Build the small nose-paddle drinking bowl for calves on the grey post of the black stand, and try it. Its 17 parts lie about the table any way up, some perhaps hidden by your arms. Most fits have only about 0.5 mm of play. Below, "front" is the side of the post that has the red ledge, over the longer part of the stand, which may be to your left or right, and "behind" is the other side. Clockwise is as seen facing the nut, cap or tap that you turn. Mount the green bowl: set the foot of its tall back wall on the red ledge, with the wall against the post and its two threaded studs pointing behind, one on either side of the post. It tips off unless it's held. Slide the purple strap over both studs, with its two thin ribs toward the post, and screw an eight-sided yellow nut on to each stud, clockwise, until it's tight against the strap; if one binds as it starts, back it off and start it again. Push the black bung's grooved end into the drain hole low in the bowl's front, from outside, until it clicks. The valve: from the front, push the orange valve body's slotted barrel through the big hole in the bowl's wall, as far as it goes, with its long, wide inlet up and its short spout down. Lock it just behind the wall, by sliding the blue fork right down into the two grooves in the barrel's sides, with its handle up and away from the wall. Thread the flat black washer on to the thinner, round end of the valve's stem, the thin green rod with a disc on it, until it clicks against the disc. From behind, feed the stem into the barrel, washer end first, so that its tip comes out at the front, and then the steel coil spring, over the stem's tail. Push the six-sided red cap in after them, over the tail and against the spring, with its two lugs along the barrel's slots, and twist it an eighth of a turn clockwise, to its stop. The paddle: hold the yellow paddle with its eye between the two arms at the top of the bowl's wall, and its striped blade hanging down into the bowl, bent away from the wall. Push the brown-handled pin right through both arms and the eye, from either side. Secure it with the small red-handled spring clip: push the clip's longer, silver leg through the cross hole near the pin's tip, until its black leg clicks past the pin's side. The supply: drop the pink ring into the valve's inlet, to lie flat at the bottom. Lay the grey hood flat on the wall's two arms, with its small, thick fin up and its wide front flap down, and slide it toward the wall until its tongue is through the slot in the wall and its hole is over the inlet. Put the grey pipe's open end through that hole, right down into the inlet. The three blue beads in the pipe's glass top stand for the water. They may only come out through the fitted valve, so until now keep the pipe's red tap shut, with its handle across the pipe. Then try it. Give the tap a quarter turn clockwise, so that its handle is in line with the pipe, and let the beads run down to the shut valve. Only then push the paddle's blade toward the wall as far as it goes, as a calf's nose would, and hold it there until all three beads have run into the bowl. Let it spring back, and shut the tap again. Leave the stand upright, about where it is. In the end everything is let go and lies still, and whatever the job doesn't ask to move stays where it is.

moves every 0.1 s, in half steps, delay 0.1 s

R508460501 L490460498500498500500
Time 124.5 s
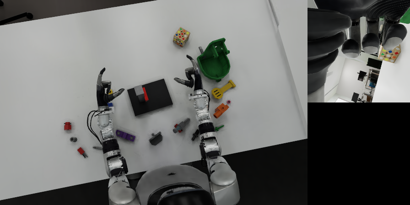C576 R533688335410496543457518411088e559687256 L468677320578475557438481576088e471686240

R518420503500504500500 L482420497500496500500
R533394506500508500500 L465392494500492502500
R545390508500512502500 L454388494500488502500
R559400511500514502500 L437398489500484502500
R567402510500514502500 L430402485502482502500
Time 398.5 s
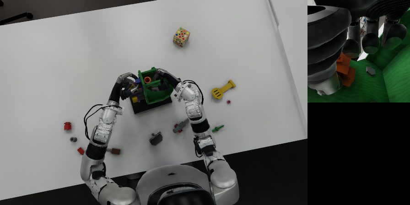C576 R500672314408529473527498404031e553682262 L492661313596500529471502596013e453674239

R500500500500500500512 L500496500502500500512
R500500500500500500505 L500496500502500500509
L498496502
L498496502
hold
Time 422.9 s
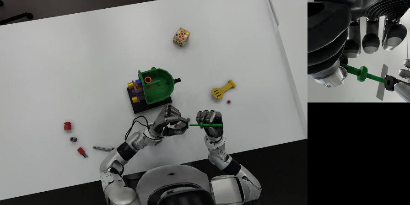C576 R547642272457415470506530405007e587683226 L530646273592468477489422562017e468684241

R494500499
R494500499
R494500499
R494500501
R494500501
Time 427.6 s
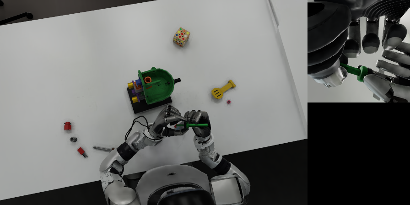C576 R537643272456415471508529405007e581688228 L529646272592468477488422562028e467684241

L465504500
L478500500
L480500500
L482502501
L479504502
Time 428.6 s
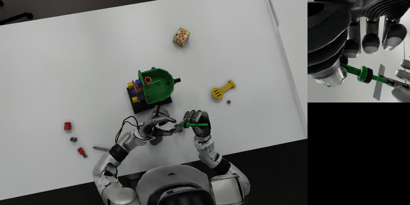C576 R537644272456415471507529404007e580688228 L520648272592468477488422561028e462683238

L495500503
hold
hold
hold
hold
L495502507503504517500
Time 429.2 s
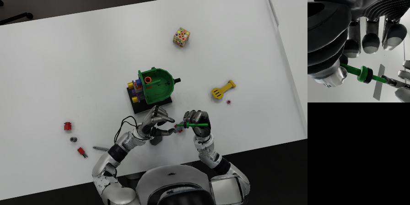C576 R537644272456415471507529404007e580688228 L520648272592468477488422562028e461682238

L491504515506506532500
L489508518511506541500
L489510516509508540500
L489514514509508540500
L490516512509506540500
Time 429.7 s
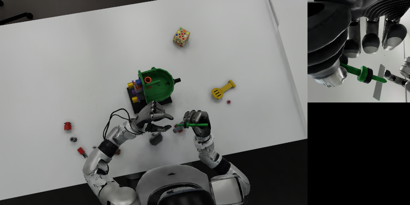C576 R537644272456415471507529404007e580688228 L518649275596493471511418557028e456675241

L488518510511506543500
L488520510511506543500
L488520510511506543496
L488522508511506541500
L487522506511506543500
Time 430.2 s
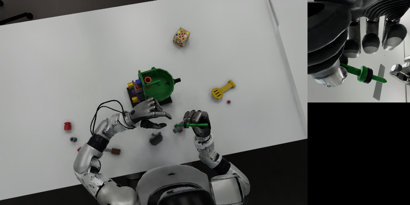C576 R537644272456415471507529404007e580688228 L516654277590527466541423548028e451666244

L487522506511506543500
L489522504511504543500
L489524504511504541500
L491524503511504543500
L491526503512504545500
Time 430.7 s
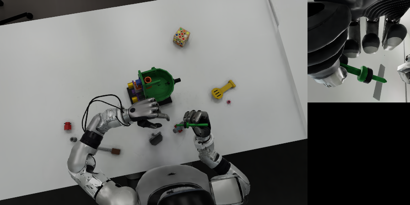C576 R537644272456415471507529404007e580688228 L514660276574557465567437539028e449659245

L491524503512504545500
L491524503512504545500
L493522503512504545500
L493522503513504543500
L496520501513504543495
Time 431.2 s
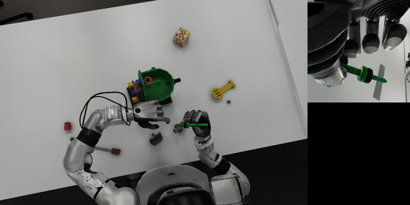C576 R537644272456415471507529404007e580688228 L513666275549581467587460530028e449652247

L495520503515504543495
L497516504514502545500
L497514504512502545500
L501512504512502545500
L503510505513504543500
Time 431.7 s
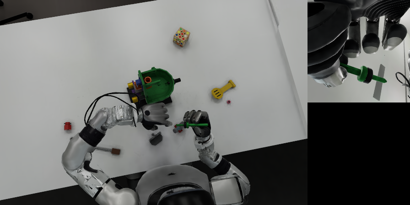C576 R537644272456415471507529404007e580688228 L513670274517595474597489522025e451646250

L503506507513504543500
L504502509513502543500
L506498509515502543500
L506496511515502543500
L508492514513502541500
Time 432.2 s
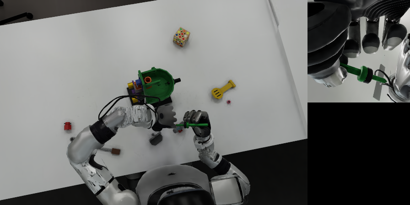C576 R537644272456415471507529404007e580688228 L515671274483597483597519515025e457639255

L507488516511500539500
L509484518512498537500
L503488515508496522500
L502492511505496507500
R494502499 L503494507
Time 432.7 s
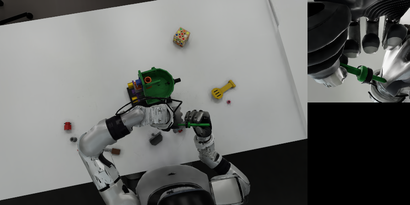C576 R538643272457414471506529404007e580688228 L516670275458590491589543514025e466633260

R496500499 L505492507
R496500499 L505492507
L505492507
L505492507
L505492507
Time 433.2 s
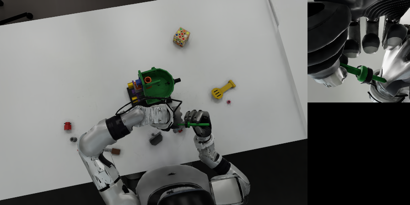C576 R538643273457414472506528404007e580688228 L516670275457590490589544514025e466633260

R496502497 L505494505
R496502497 L504496503
R496502497 L504496503
R496502497 L504496503
R496502497 L502496502
R496502499
R496502499
R496502499
R496504499
R496504499
R517500497
R539496497
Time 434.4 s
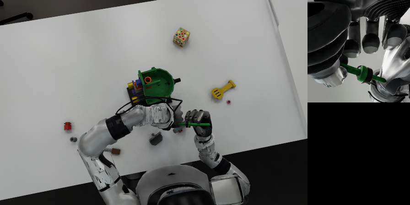C576 R538643272457414471506529405007e581687228 L516670276459591491589542515025e466633260

R558494506500500498496
R580484519501508506496 L493508495497502506500
R581490535504510503496 L491510494497502506500
R578502553504510499496 L493508495
R564504550504510499496 L494506497
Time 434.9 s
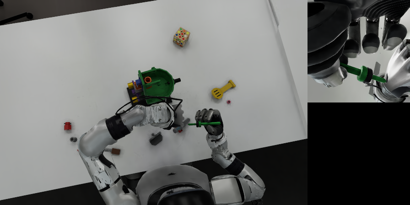C576 R547644274452418469513529405007e590680227 L517669276460591492590541516024e466633260

R553528544502512490496 L496504499
R542548538501510482496
R533542530503510484496
R512544512503510484496 L504496503501500508500
R494552497501512482496 L509490506503500515500
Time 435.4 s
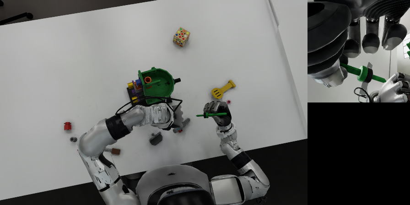C576 R554652282443424469516527405007e592678230 L516670276458590491589543515024e467633260

R487548494501510482496 L509490506503500515500
R476546488502510480496 L509488506505500517500
R466548484502510480496 L509488506505500519500
R472540485501510484496 L509488506505502515500
R466538484501510484496 L503494505503500509500
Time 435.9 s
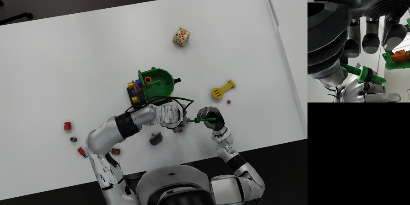C576 R548664279432432472518522404007e589681228 L518667277447585495583553516024e472630261

R458540482499510484496 L502496502
R462534483501510486496
R458532484501510484496 L504498499
R450532483499510482496
R456526486499510484496
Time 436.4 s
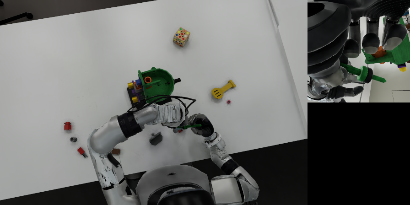C576 R537673275424440475518517403007e586684225 L518667277445583495582555517024e474629261

R451522489497510483496
R441520491495510481496
R448514493497508485496
R445504500497510483496
R446498508495512485496
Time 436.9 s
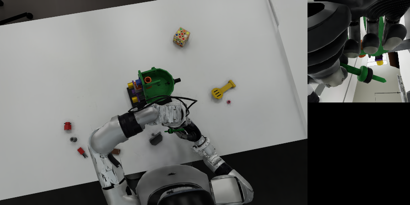C576 R524680273414452481517508402007e582687222 L518667277445583495582555516024e474629261

R446492508497510485496
R468490506499508492496
R476484510499508494496
R481480515499508496496
R479476516498506498496
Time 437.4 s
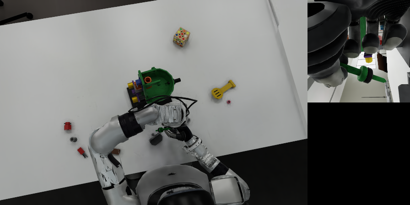C576 R515681274408463487514502401007e580689223 L518667277445583495582555516024e474629261

R483478515498506498496
R488480512500506500496
R490480510500506500496
R492480511502506502496
R490478510502506502496
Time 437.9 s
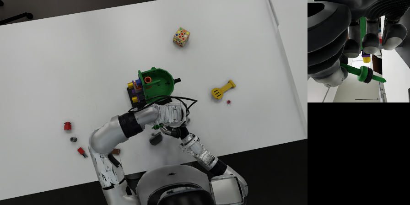C576 R511680277406468489512498401007e579689226 L518667277445583495582555516024e474629261

R492480511502506502496
R497480508501504504496
R501482504503504507496
R504482503503504507496
R504482503504504509496
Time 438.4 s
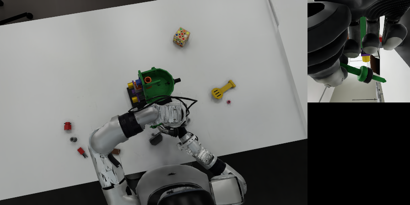C576 R509679278405470490512496401007e578690228 L518667277445583495582555516024e474629261

R504484503505504507496
R506484503505504507496
R504488503503504505496
R502492500
R502494500
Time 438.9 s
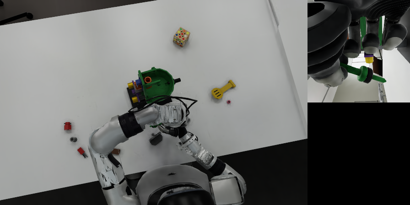C576 R509677278406468492510498400007e577690228 L518667277445583495582555516024e474629261

R500496500
hold
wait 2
L492510501
L486520499500502500500
L484524499502504500500
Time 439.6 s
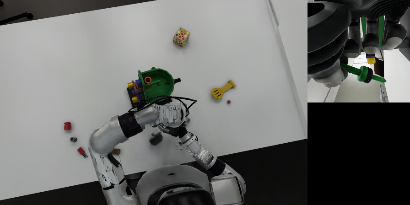C576 R509677278406467492509498400007e577690228 L518668277445583495582555516024e474629261

L484522501
L486518501
L487518502
L489514502
L489514502
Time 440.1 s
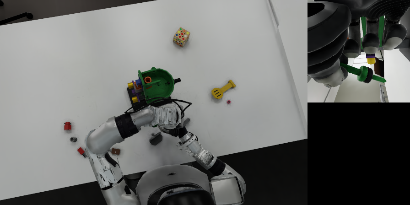C576 R509677278406467492509499400007e577690228 L516671277445583496582555515024e471631261

L487514502
L489514502
L493508503502502502493
L496504501502500502493
L496504501
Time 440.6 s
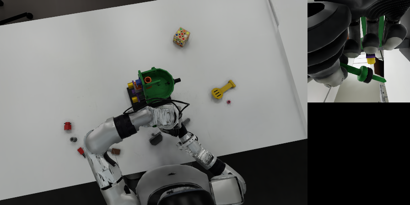C576 R509677278406467492509499400007e577690228 L514673277445583497582555515019e470632261

L498502502
L496502501
hold
hold
hold
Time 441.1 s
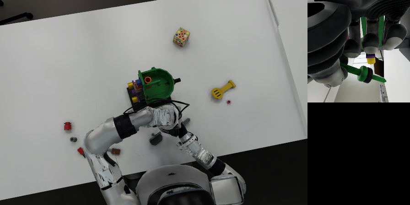C576 R509677278406467492509499400007e577690228 L514674277444583497582555515017e470632261

hold
hold
L500500502
hold
L501500504500500500495
L502500502500502500495
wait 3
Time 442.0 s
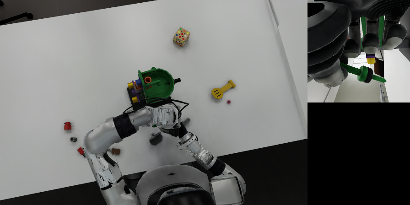C576 R509677278406467492509499400007e577690228 L514674277444583497582556515013e470633261

hold
L500500500498500500489
L500500500498500500489
hold
hold
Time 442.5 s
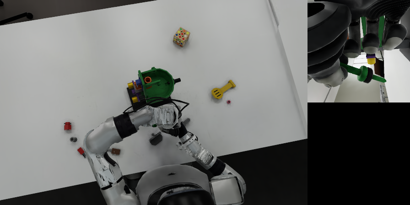C576 R509677278406467492509499400007e577690228 L514674277444583497582556514007e470633261

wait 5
R500500498500498500514
R500500500500500500514
R500500500500500500508
hold
hold
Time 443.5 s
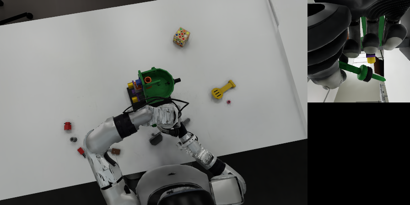C576 R509677278406468491510499400014e577690228 L514674277444583497582556515007e470633261

hold
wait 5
R508510501
R514516501
R518520503
R512512502
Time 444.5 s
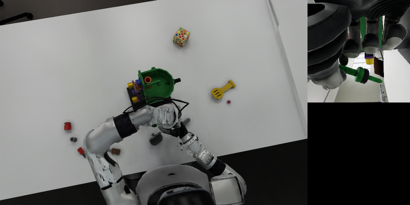C576 R510678278406467492509499400014e578690227 L514674277444583497582556514007e470633261

R512510502
R512512502
R513516504
R513516504
R513514504
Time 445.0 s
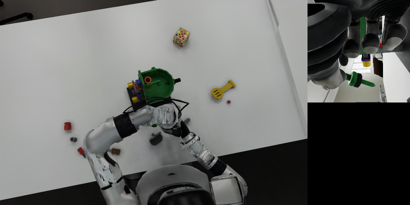C576 R512681278406468491509499400014e578689226 L514674277444583497582556514007e470633261

R509508504
R508504503
R506502501
R504502501
R504502503
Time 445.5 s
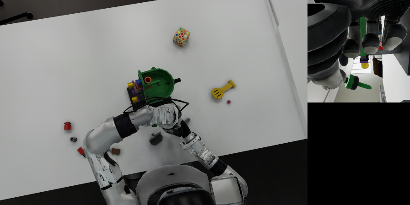C576 R513682278406468491509499400014e579689226 L514674277444583497582556514007e470633261

R504502503
hold
hold
hold
hold
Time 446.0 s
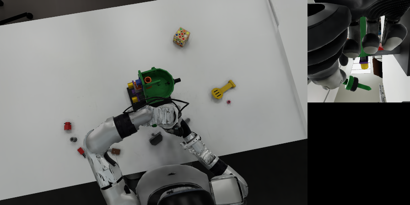C576 R514682279406467492509499400014e579689226 L514674277444583497582556514007e469633261

R516492503513504494500 L490496500501492486497
R531484508527510487500 L479492502499484471497
R534482512536514482500 L473490501497480461497
R528480513540516481500 L478490500497482461497
R520484516540516481500 L478488500497482461497
R515490519540516481500 L477488502497482459497
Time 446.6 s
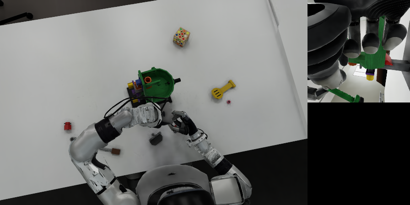C576 R519679281403478494502517402014e581688226 L508672278464593489589537526007e459636255

R507494519540516481500 L477488504497482459497
R498496520540516481500 L477488504497482459497
R490498521540516479500 L479488504499482459497
R484500520540518479500 L477488506499482459497
R478500518540518479500 L477488506499482459497
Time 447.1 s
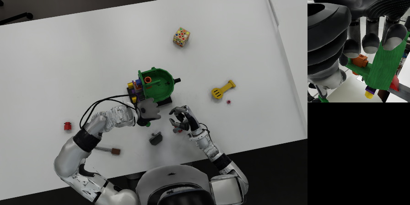C576 R520678285400492501496545411014e579689229 L502671280496598483590511542007e449640246

R472500517540516479500 L476488508497482459497
R467498516540516479500 L476488510497480459497
R461498513540516479500 L476486512498480457497
R457494511538518478500 L473486513500480457497
R453492510538518478500 L471488515500480457497
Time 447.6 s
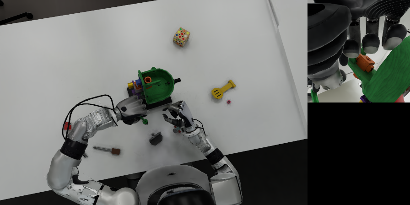C576 R513677289401504513494569428014e573691234 L496669282528594483581486557007e443643238

R467494504525510484500 L471488515499480459497
R482496501514504490500 L471488515500480457497
R494500499505500497500 L470486517500478457497
R494496499 L468488519500478457497
R494496499 L466488520499478459497
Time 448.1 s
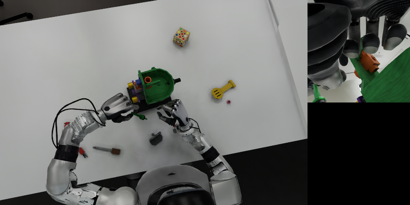C576 R509677290403510520496578438015e570692235 L489669286557581488563465570007e442647233

R494498499 L466488520500478457497
R496498499 L468488521498478457497
L468490521498478457497
L467490523500478457497
L465490522500478457497
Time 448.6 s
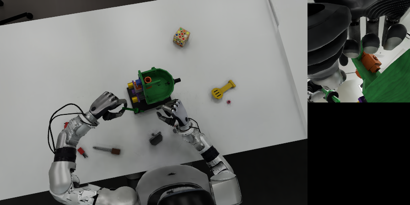C576 R508676290402510519496579439015e570692236 L481668291580560499537453580007e442653232

L465490524500478457497
L463490524500476457497
L463492526500476457497
L461494525500476457497
L460494527499476459497
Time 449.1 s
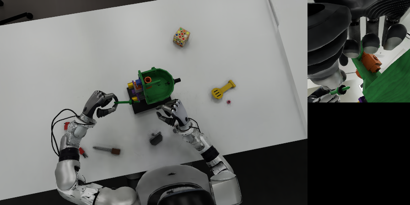C576 R508676290402510519496579439015e570692236 L474668297593534513507448585007e443660232

L460496527499478461497
L472496517499486473497
L477498516498486475497
L481498515498486475497
L481500517498486475497
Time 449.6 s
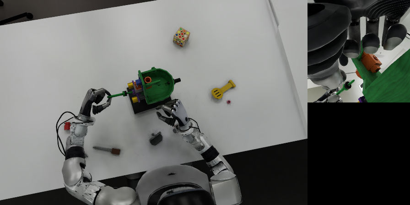C576 R508676290402510519496579439015e570692236 L468667302596511526483450585007e446665234

L486500512499490484497
L497500508499494492497
L508502503
L516504503
L522504502
